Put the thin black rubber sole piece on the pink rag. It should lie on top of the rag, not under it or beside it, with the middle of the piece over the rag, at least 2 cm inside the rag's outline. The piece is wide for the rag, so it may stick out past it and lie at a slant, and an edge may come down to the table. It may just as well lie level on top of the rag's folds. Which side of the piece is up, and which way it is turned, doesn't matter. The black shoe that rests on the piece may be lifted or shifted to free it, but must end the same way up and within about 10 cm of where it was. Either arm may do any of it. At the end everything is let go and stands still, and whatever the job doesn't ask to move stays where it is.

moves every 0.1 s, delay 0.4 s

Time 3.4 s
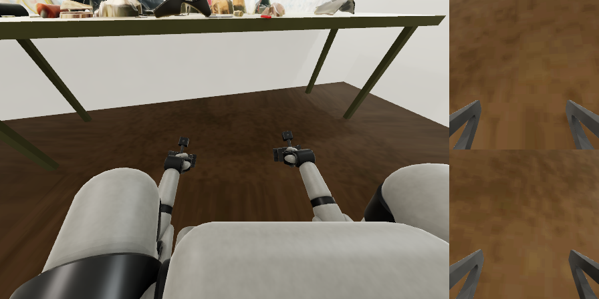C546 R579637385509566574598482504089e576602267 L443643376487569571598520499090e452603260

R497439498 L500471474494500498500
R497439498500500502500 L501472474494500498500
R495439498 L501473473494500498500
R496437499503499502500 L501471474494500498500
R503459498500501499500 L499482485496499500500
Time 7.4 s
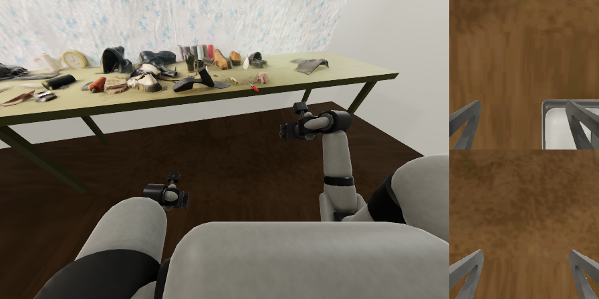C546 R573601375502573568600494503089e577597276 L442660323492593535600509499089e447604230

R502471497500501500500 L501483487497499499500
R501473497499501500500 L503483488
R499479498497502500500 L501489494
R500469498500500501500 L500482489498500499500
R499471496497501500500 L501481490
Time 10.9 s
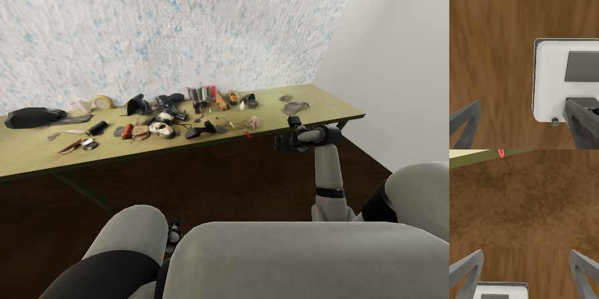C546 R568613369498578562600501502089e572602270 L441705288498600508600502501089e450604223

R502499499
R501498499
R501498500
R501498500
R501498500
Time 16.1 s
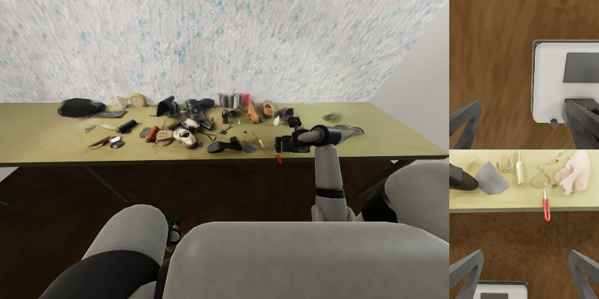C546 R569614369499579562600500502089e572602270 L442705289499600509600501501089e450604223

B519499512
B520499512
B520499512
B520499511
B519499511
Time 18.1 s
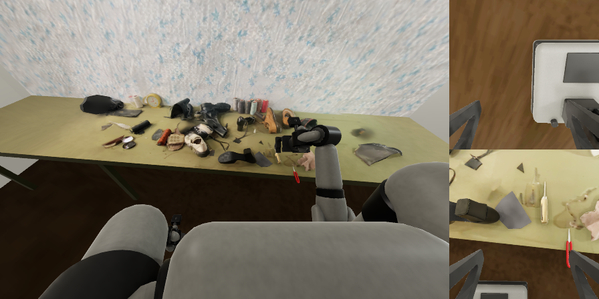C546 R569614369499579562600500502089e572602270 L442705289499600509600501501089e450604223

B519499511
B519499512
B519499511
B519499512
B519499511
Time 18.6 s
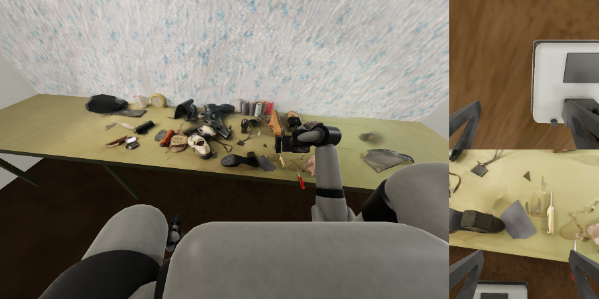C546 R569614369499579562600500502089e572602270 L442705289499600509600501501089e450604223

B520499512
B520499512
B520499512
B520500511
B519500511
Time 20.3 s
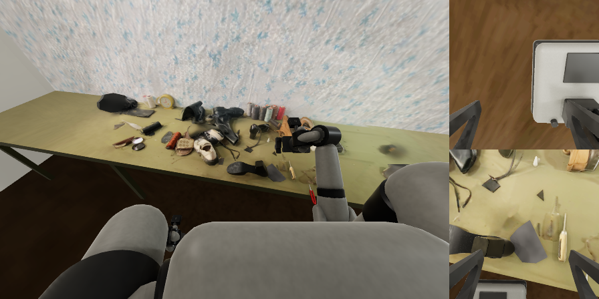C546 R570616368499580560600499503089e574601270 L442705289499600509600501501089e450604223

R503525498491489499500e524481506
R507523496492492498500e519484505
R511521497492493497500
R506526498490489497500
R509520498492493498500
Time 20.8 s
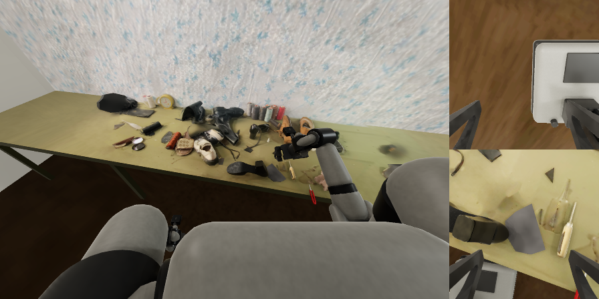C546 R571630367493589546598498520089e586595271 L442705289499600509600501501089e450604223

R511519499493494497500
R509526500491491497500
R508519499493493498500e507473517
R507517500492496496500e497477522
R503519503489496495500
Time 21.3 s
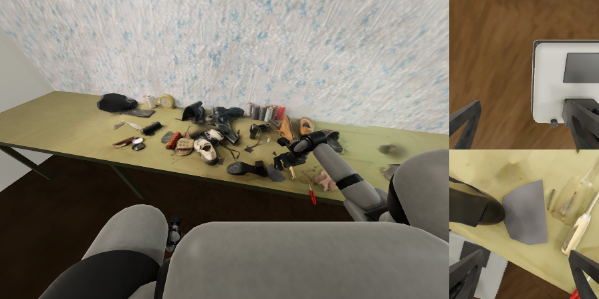C546 R574644364490595529594499534089e595585276 L442705289499600509600501501089e450604223

R498512505493497497500
R491508506495498499500
R493513503494499498500
R494514502494500498500
R491507502496499500500
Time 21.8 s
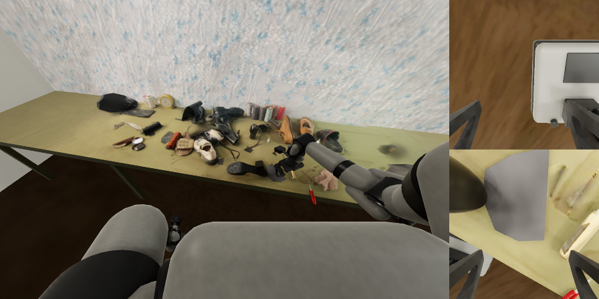C546 R578657362496599511590499544089e594574287 L442705289499600509600501501089e450604223

R494505502
R497504504500500500500
R498507501
R496507501499500500500
R496504500
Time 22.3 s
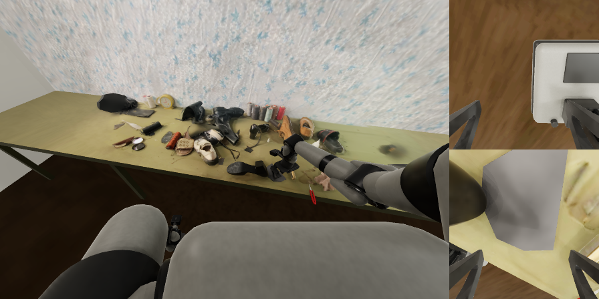C546 R576663363499600502589500545089e586572294 L442705289499600509600501501089e450604223

R497503501
R498504502
R497504501
R497501501
R498500501
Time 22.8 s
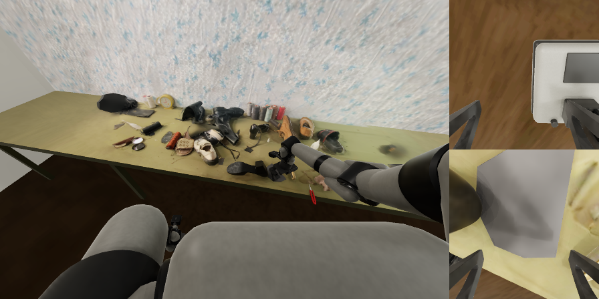C546 R576667363500600501589499545089e582572296 L442705289499600509600501501089e450604223

hold
hold
R498499500
R498499501
R498498501
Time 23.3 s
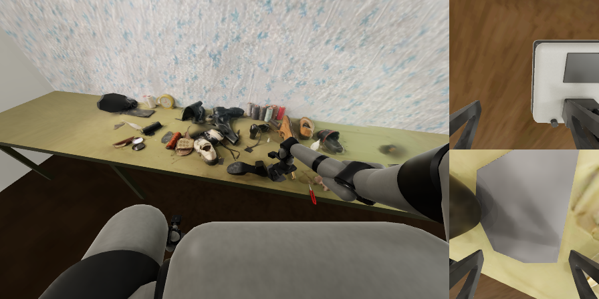C546 R575668363500600501589499545089e581573296 L442705289499600509600501501089e450604223

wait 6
R500502500
R500504500
R500506500500501500500
R500507500
R500505499
R499504498
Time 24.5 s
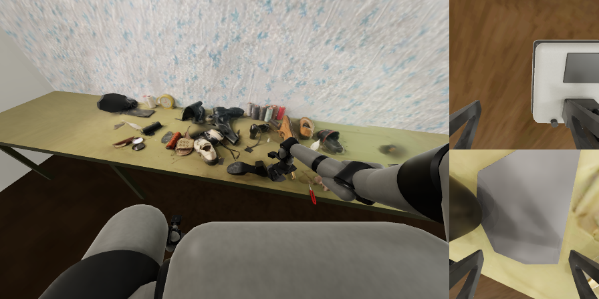C546 R575668363500600501589500545089e581573296 L442705289499600509600501501089e450604223

R499504500
R500504500
R499502499
hold
hold
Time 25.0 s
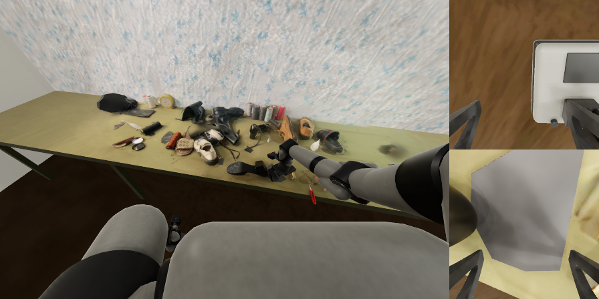C546 R575671363500600501590500544089e579573297 L442705289499600509600501501089e450604223

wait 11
R500500500500500500495
R500500500500500500495
R500500500500500500490
R500500499499500500490
R501500499499500500490
R501500498499500500490
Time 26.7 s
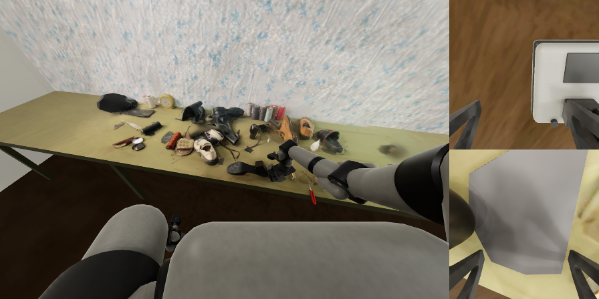C546 R575672363500600501590500544087e578573297 L442705289499600509600501501089e450604223

R501499498500500500495
R501499498500501500495
R500500499500501500495
R500500498499500500505
hold
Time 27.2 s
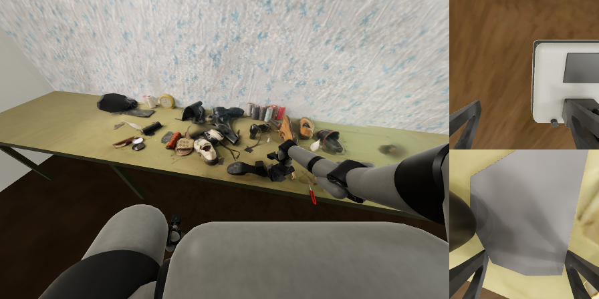C546 R575672364500600501590500544079e577573298 L442705289499600509600501501089e450604223

hold
R502499500
hold
hold
hold
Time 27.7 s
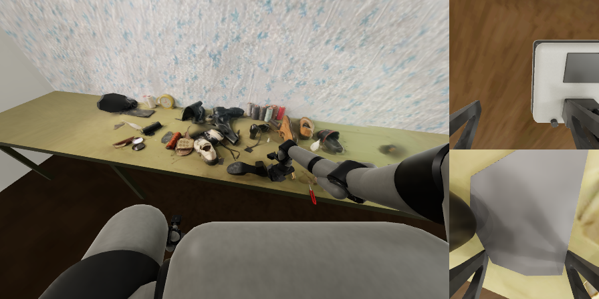C546 R575672364500600501590500544079e578573298 L442705289499600509600501501089e450604223

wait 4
R502498499501500498500
R504497499502500496500
R506495499503500495500
R509494499503500494500
R513491499503500496500
R515488500503500498500
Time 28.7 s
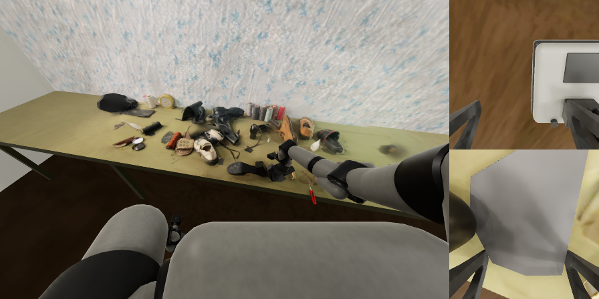C546 R575672364500600502590499544079e578573297 L442705289499600509600501501089e450604223

R517479501506500501500
R516471503509500504500
R522470499510501505500
R532473495510503505500
R537480491509504504500
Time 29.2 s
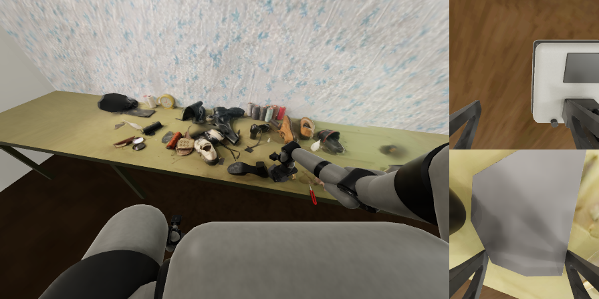C546 R579669362504600507590494544079e585576292 L442705289499600509600501501089e450604223

R537484491507505503500
R530487492506504502500
R528487493506504502500
R529487493506505503500
R532488493505505502500
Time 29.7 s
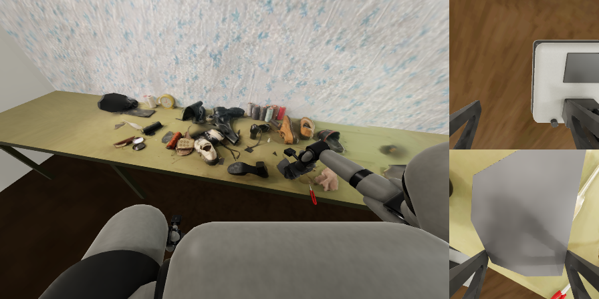C546 R591658360494597522592497539079e602574278 L442705289499600509600501501089e450604223

R532491492503505502500
R530493492502505503500
R528494493502505502500
R531496492501505502500
R531498492501505503500
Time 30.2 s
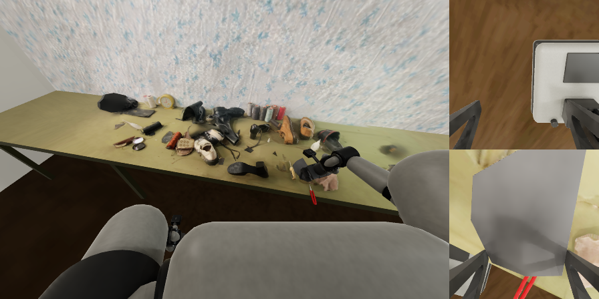C546 R607654356492595531595499530079e611571268 L442705289499600509600501501089e450604223

R532498492501505502500
R528496494501505501500
R523496496501504502500
R519496498501503502500
R517495499501503501500
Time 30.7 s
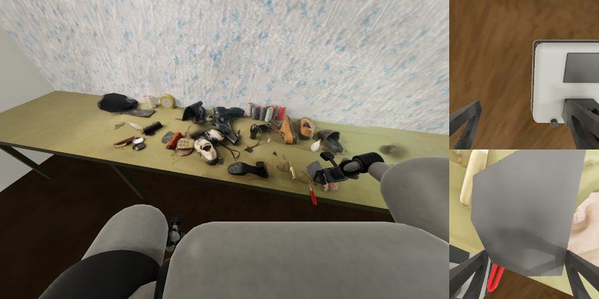C546 R624655351491594533598502521079e615568263 L442705289499600509600501501089e450604223

R511495501
R509495501501501501500
R507495502
R508494503501501500500
R507493504
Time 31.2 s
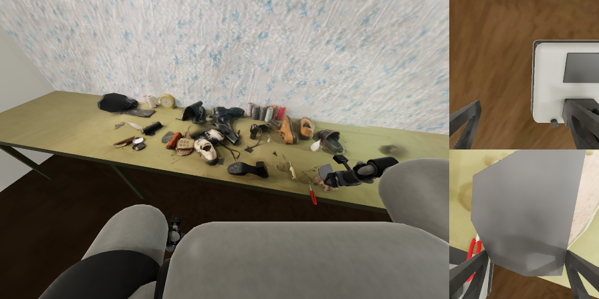C546 R635655347491594534599505514079e616566262 L442705289499600509600501501089e450604223

R507492505502501500500
R508492505
R507493504
R503493505
R501493506
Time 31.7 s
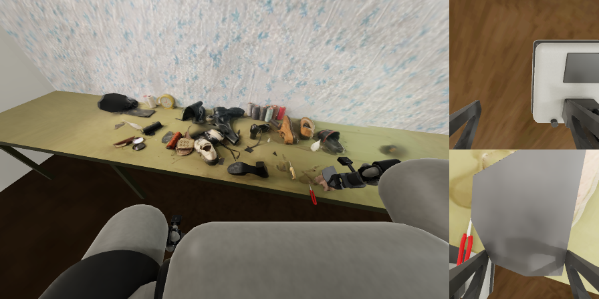C546 R639656345490594533599507511079e616566262 L442705289499600509600501501089e450604223

R500492506
R500493506
R500493506
R499493506
R500493505
R500495504
R500497503
R499498501
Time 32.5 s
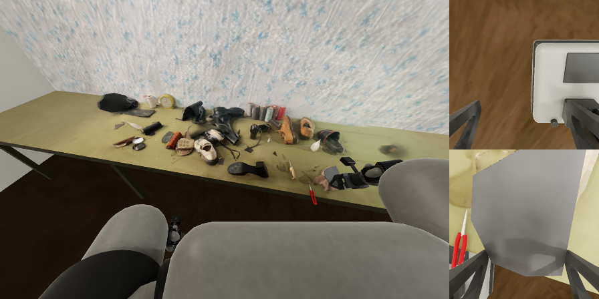C546 R641656345490594534599507510079e617566262 L442705289499600509600501501089e450604223

hold
hold
hold
hold
R501504500501501500500
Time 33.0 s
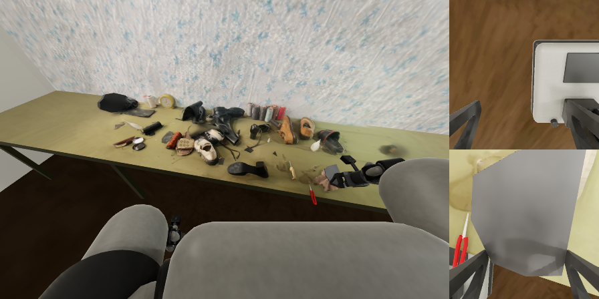C546 R641655347490593535599506511079e617565262 L442705289499600509600501501089e450604223

R501508500
R501512499502501500500
R500514498502500500500
R500513497
R500509497501500500500
R499507499
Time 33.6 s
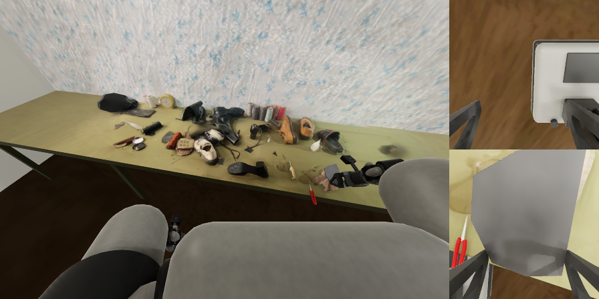C546 R641656347490593536599506511079e616566262 L442705289499600509600501501089e450604223

R499509499
R499509499
R498506500
R497505502
R498504500
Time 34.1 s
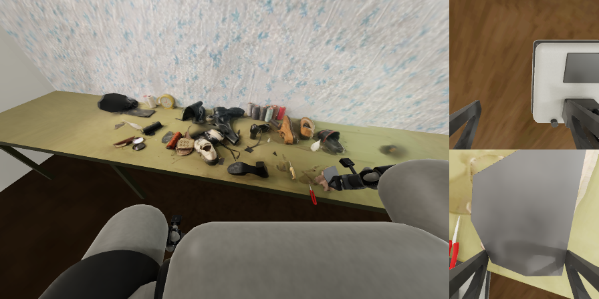C546 R642660347491592539599505511079e615569262 L442705289499600509600501501089e450604223

R497503499
R497502499
R497502499
R497502499
R498501499
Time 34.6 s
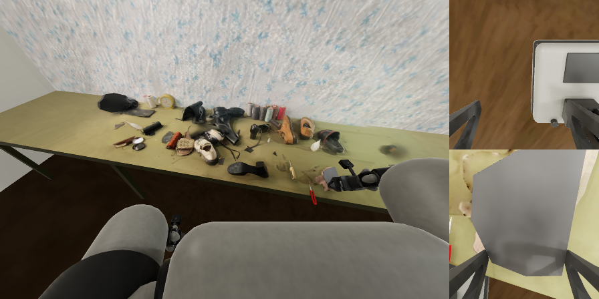C546 R642662347491591539599505510079e614571263 L442705289499600509600501501089e450604223

hold
hold
R500500500500500500514
R500500500500500500511
R500499500500500500508
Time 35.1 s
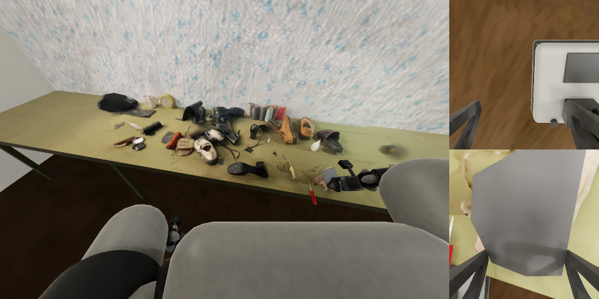C546 R642662347491591539599506511079e614571263 L442705289499600509600501501089e450604223

hold
hold
hold
R500493498
R500487496
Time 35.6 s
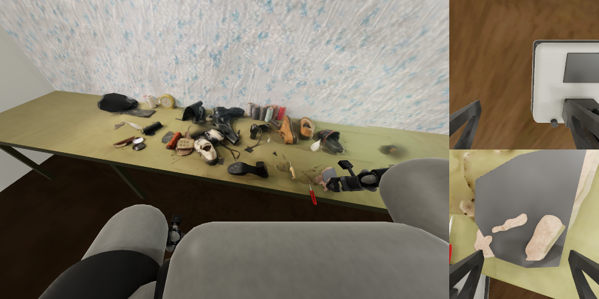C546 R642663347491592539599506511089e614571263 L442705289499600509600501501089e450604223

R501477492
R506470488
R507463487
R506461486
R505469485
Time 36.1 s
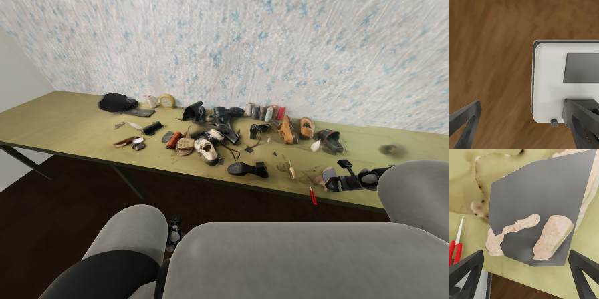C546 R640660346488591540599507512089e616568261 L442705289499600509600501501089e450604223

R504477486
R502491489
R504499493497499497500
R501501498
R499502498
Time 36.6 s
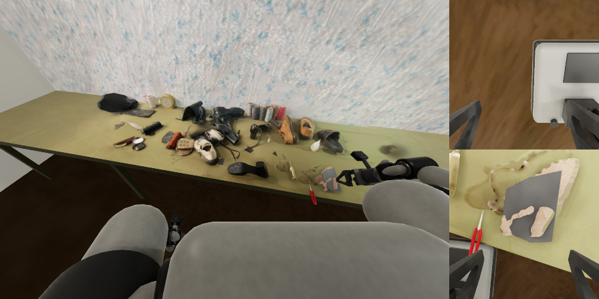C546 R641642343489590541599508510089e623553254 L442705289499600509600501501089e450604223

hold
hold
hold
hold
hold
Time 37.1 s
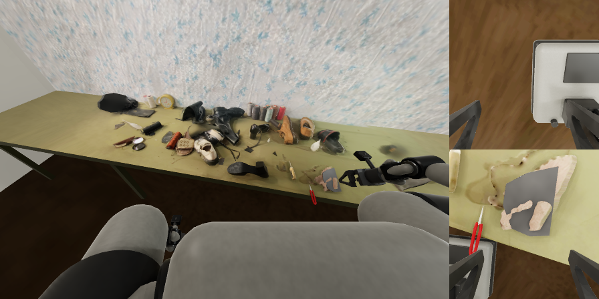C546 R642640341490591540599506511089e624545256 L442705289499600509600501501089e450604223

hold
hold
hold
hold
hold
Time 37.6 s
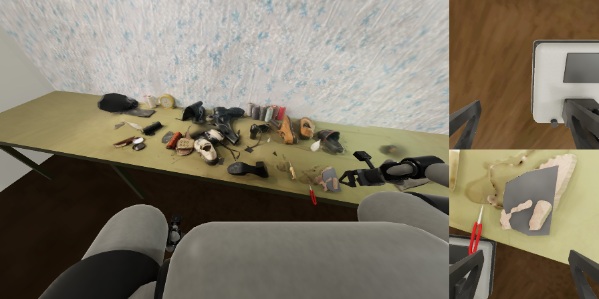C546 R642640341490591539599506511089e624545256 L442705289499600509600501501089e450604223

hold
hold
hold
hold
hold
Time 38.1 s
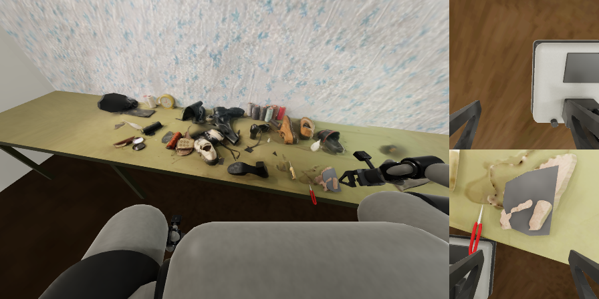C546 R642640341490591539599506511089e624545256 L442705289499600509600501501089e450604223

hold
hold
hold
hold
hold
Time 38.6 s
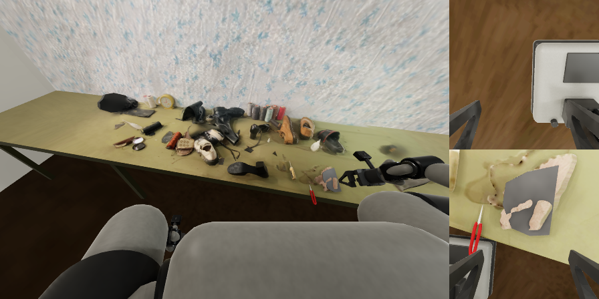C546 R642640341490591539599506511089e624545256 L442705289499600509600501501089e450604223

done
